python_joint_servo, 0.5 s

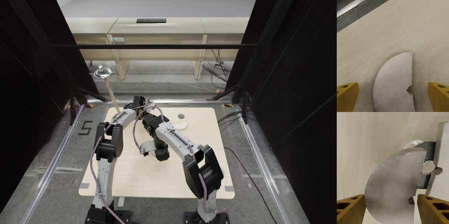R joints 37 109 92 -75 1 -68, 282 -11 123, -1 -2 -100, 96 26 -2, 55. L joints -9 139 110 -28 16 21, 577 84 42, 48 -34 -81, -57 -82 1, 75. Camera -43 -57 830, 64 2 -76, 2 -100 -1
right.servo_j([0.641, 1.896, 1.600, -1.301, 0.010, -1.193])
right.gripper.move(0.055)
left.servo_j([-0.159, 2.419, 1.928, -0.497, 0.274, 0.363])
left.gripper.move(0.075)

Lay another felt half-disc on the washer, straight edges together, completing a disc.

right.servo_j([0.655, 1.951, 1.653, -1.299, 0.002, -1.177])
right.gripper.move(0.013)
left.servo_j([-0.159, 2.424, 1.868, -0.431, 0.269, 0.355])
left.gripper.move(0.076)
